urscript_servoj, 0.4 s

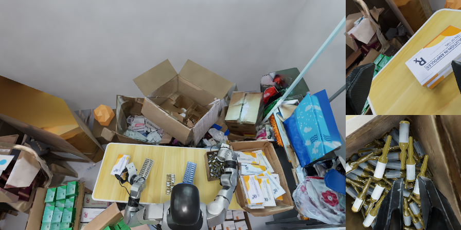R joints -68 -40 19 58 92 75 -52, 356 -252 102, 19 -15 -97, -35 -93 8, 14. L joints 2 42 15 -31 -56 59 72, 235 382 144, 46 81 -36, 66 -58 -48, 81. Camera -87 45 1249, 57 3 -82, 5 -100 0
servoj([-1.1923, -0.7056, 0.3347, 1.0116, 1.6108, 1.3171, -0.9065]) # right
rq_move(212) # right
servoj([0.0334, 0.7301, 0.2698, -0.5484, -0.9776, 1.0272, 1.2514]) # left
rq_move(2) # left

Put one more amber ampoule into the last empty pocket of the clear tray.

servoj([-1.2021, -0.6721, 0.4160, 1.0763, 1.4933, 1.2541, -0.7465]) # right
rq_move(214) # right
rq_move(0) # left
